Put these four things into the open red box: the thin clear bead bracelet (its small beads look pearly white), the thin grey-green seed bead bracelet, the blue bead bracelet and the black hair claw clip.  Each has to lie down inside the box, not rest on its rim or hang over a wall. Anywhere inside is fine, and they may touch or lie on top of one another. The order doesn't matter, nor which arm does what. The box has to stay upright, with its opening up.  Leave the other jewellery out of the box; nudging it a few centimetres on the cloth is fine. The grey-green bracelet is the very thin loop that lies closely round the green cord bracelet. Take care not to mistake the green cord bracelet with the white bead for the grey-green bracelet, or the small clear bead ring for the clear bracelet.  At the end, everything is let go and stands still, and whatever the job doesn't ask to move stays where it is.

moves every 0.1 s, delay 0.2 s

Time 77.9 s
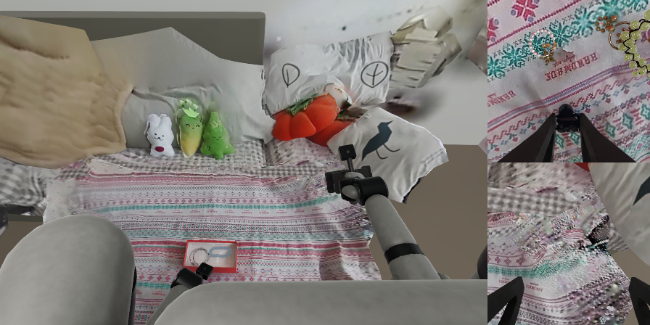C546 R582656385513566574598478503089e574602268 L458721300500600500591500460020e456608246

L498493493
L499492493
L501491494
L502492493
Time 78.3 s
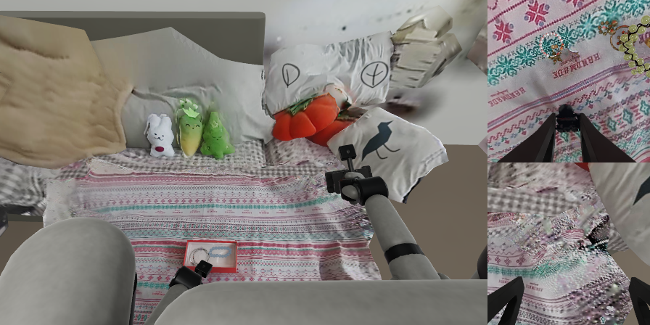C546 R582656385513566574598478503089e574602268 L458718301499600502591502459020e455607244

L501495493
L502499493
L502501493
L502501494
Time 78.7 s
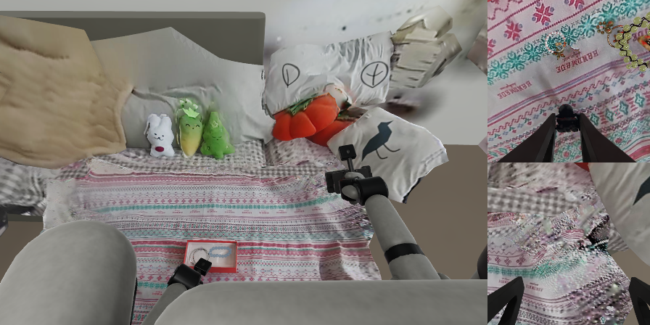C546 R582656385513566574598478503089e574602268 L457714301499600502591502459020e453607242

L502501494
L501500496
L501500498
hold
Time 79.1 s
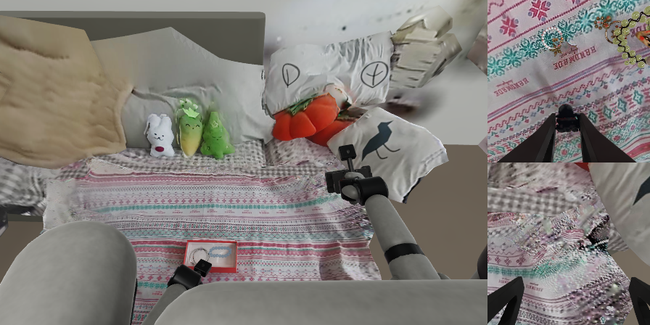C546 R582656385513566574598478503089e574602268 L458715300499600501591501459020e453607241

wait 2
L501490507501496499490
L501479515503493499490
L499469527506489499490
L498464532507487500490
